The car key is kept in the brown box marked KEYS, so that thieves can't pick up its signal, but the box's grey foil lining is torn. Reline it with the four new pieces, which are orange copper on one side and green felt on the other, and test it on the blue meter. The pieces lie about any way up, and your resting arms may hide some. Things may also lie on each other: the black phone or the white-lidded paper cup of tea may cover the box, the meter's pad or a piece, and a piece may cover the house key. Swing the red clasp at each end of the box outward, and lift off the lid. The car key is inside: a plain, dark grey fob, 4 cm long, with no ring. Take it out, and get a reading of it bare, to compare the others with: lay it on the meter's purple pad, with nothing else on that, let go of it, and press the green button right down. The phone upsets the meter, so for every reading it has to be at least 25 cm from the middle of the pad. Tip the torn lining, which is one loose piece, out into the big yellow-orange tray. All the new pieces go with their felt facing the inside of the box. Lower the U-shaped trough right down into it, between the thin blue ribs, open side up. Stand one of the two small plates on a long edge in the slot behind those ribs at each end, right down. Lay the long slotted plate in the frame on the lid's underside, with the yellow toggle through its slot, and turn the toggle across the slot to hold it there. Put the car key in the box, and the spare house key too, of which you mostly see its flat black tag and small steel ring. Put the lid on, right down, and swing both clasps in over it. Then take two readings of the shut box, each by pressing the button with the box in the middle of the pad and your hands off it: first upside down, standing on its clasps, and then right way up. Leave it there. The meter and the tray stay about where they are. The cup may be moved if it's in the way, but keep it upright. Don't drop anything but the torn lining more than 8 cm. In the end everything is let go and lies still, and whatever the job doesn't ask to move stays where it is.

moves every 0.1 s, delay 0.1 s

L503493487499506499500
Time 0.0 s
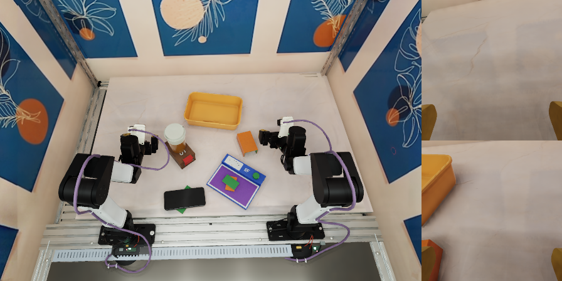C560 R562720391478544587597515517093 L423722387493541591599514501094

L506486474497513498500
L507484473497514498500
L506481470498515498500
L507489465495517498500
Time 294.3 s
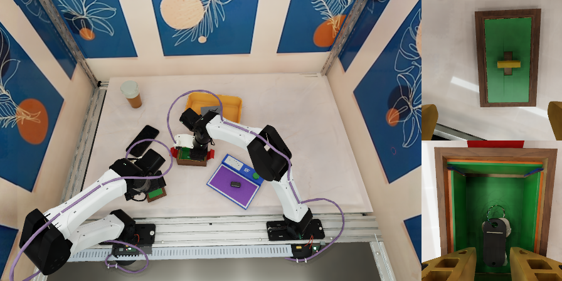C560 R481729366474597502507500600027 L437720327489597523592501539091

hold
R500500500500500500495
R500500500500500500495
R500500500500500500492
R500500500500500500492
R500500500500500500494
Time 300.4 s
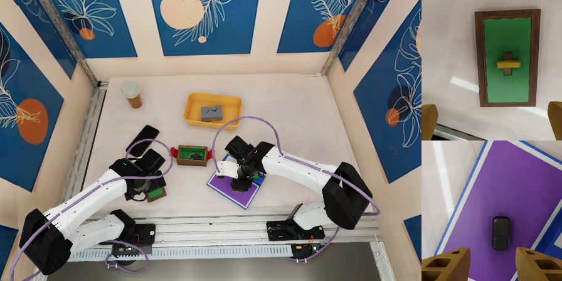C560 R521723333476597503514501599036 L437720327489597523592501539091

R502516507505504501500
R503516506505504501500
R503516506505504501500
R503513506504504501500
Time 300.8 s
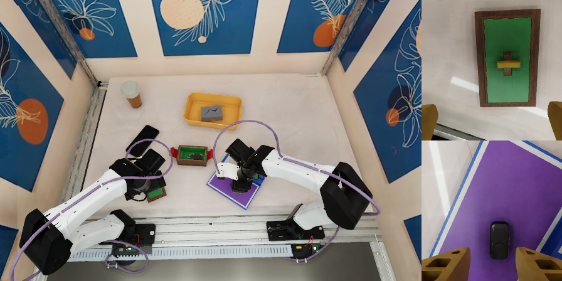C560 R521726333474596505515499599036 L437720327489597523592501539091

R503510506504503501500
R503507505503503500500
R504507504503503500500
R504507504502503499500
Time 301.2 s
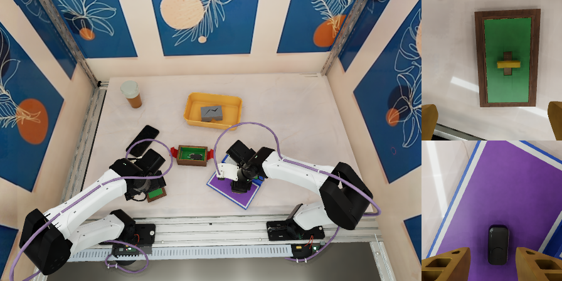C560 R520727334473596506515498599036 L437720327489597523592501539091

R505507504502503499500
R504506503502503499500
R503504503
R502502503
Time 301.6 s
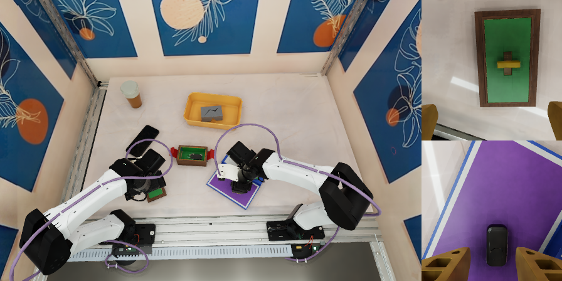C560 R521728334473596508516496599036 L437720327489597523592501539091

R501500502
hold
hold
hold
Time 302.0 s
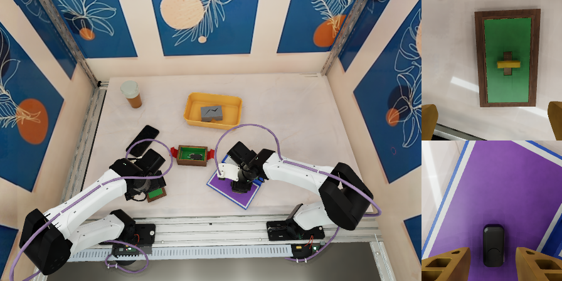C560 R521729334473596509518496598036 L437720327489597523592501539091

R503505499497500497500
R505509499494500494500
R504511499493500493500
R501512500493499493500
R497508502495499496500
R496505503497499498500
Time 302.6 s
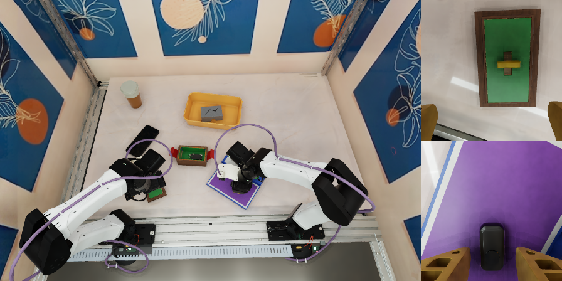C560 R522732335477597506519498598036 L437720327489597523592501539091

R498505501498499498500
R499505499497498497500
R499505499497498498500
R499505499497498498500
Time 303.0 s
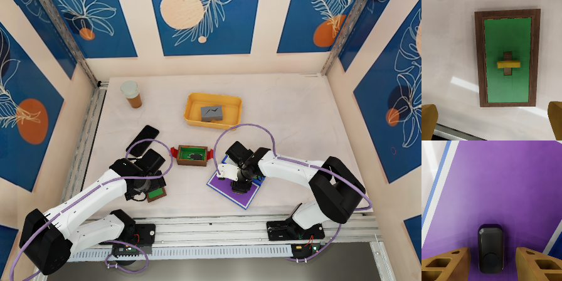C560 R523733335478597505519499598036 L437720327489597523592501539091

R498503500498498498500
R498503500498498498500
R498503500498498498495
R498503500498498498495
R498502500498499499492
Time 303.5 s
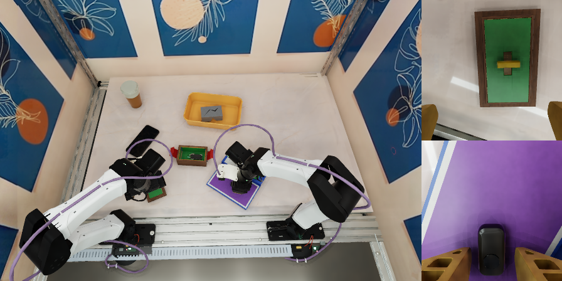C560 R523734335479598504519500598034 L437720327489597523592501539091

R498499500499499500492
R498498500500499500492
R499499499499499500492
R499500499499499500492
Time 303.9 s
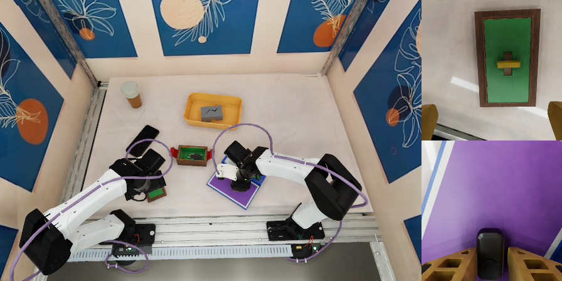C560 R522734336479598504519500598022 L437720328489597523592501539091

R500501498499499500492
R501501497499500500492
R501501497499500500495
R501501497499500500495
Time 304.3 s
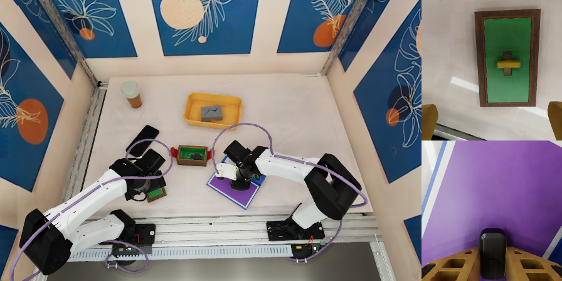C560 R522733336479598504518500598020 L437720328489597523592501539091

R504486495497502497506
R507471492495505495500
R493460507497528496500
R479456521499551498500
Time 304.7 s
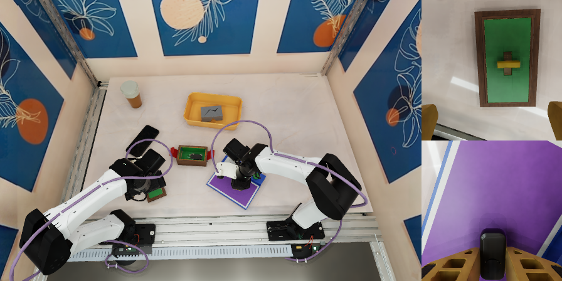C560 R522729336481598502521502598020 L437720328489597523592501539091

R468463527501557499500
R465474528500556498500
R468486525499552496500
R469489525499550496500
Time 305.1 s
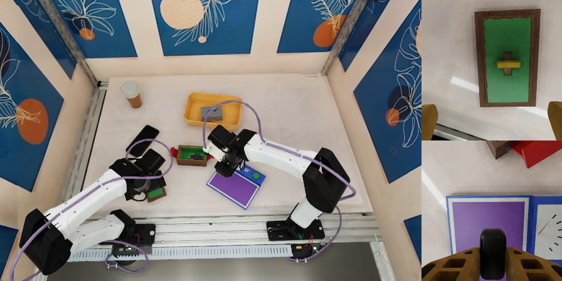C560 R506716346482598512567503574020 L437720328489597523592501539091

R469491525500549495500
R470492524501549495500
R471496523501550494500
R473499521500551493500
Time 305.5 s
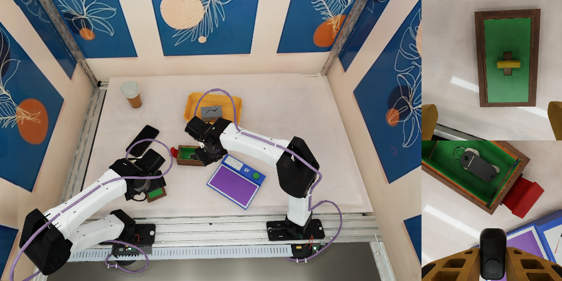C560 R491713355489598516592504538020 L437720328489597523592501539091

R463507527501545496500
R453515531503539499500
R463528524503527497500
R478537514501517494500
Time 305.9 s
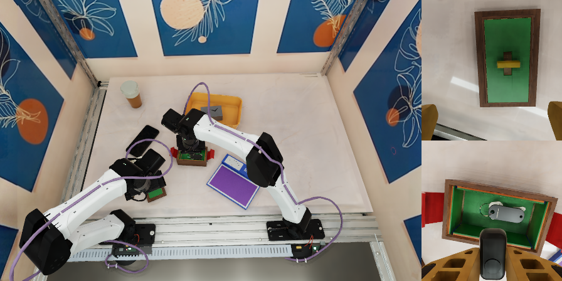C560 R475716364493598519600507505020 L437720328489597523592501539091

R498528503500510492500
R505514501501506493500
R506501500503504495500
R504497502504503496500
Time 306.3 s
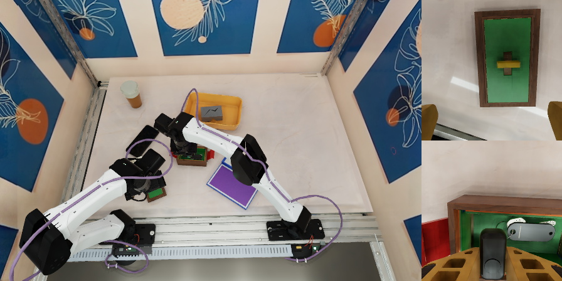C560 R471725366497599517600503496020 L437720328489597523592501539091

R504499501504502496500
R504500501503502496500
R504501500502502496500
R503502500501501497500
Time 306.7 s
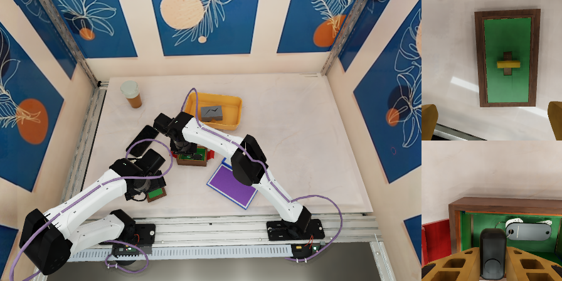C560 R472724366499598519600502494020 L437720328489597523592501539091

R503503501
R502504500
R501503500
R501502499
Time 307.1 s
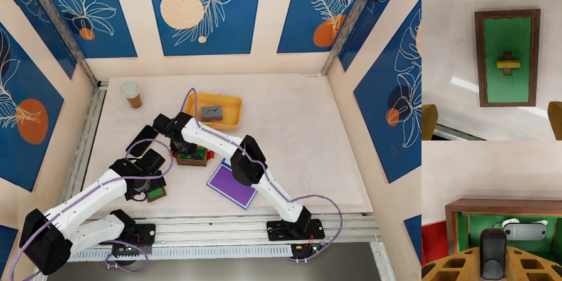C560 R472724366501598520600500494020 L437720328489597523592501539091

R500501500
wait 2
R500504499
R499507499500500501500
R499511499
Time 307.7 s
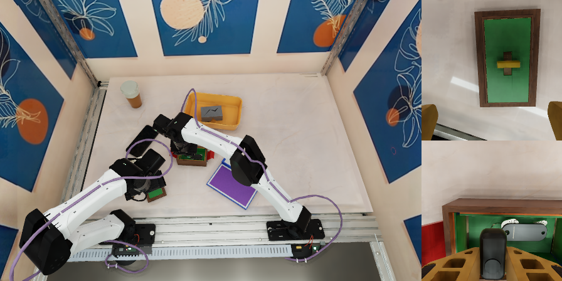C560 R473725366502598520600499494020 L437720328489597523592501539091

R498512499
R495507501502501503500
R494505502503501504500
R493505502503500504500
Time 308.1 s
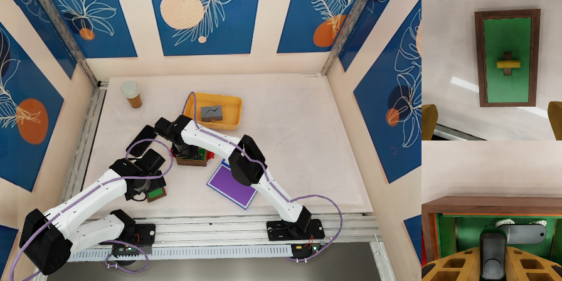C560 R474728365504598518600497493020 L437720328489597523592501539091

R494504503503500504500
R493499504503500505500
R493496504503500505500
R494494503503500504500
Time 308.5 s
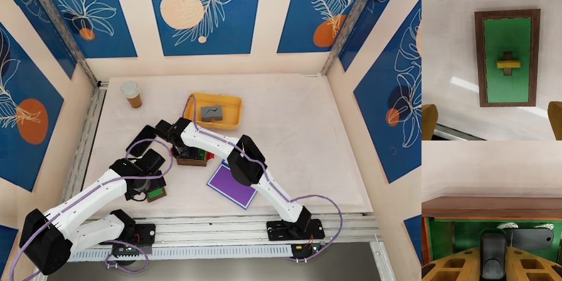C560 R474731365505598518600497493020 L437720328489597523592501539091

R494494503503500504500
R495494503502500504514
R495493502502500503506
R496492502502500503500
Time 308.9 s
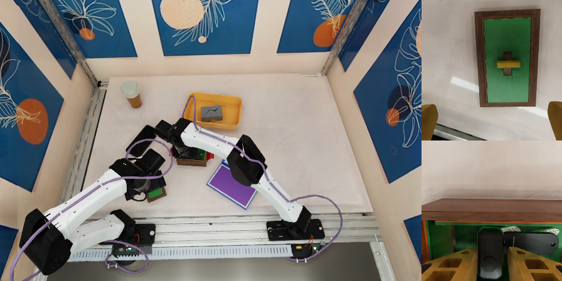C560 R474732365504598519600497493027 L437720328489597523592501539091

R496493501501500503500
R498494500
R498494500
R498494500
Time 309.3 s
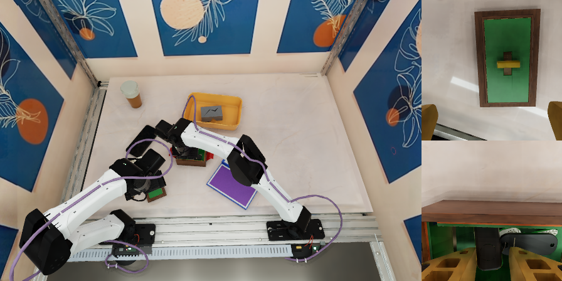C560 R473731366503598520600498493026 L437720328489597523592501539091

R499494500
R499494499
R499495500
R499497499
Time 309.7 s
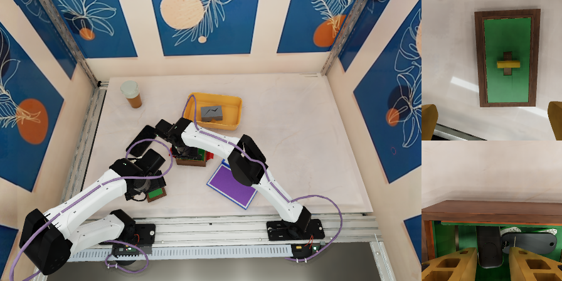C560 R473730366502598520600499493026 L437720328489597523592501539091

hold
hold
hold
R502490497499500499500 L510510514504500497500
R505479495498500498500 L519520528507501495500
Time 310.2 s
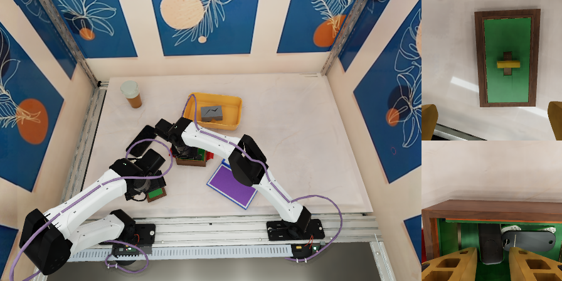C560 R473730366502598521600500493026 L437720328489597523592501539091

R503467496499499500500 L513533522503501497500
R502461497499499502500 L502542510499500500500
R501455506503496515500 L497531502
R499449515507492527500 L498517501
